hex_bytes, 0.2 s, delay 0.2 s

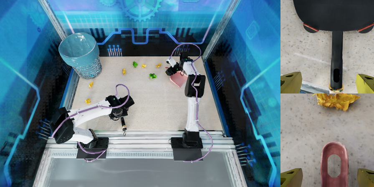R 237 929 759, -49 78 39, 64 1 77, 55. L -147 865 338, -10 97 21, 96 4 28, 56. Camera 967, 0 87 50, 100 1 0

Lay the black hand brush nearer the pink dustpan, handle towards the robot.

8238087D17E38147E46637CB8069458027F581465D
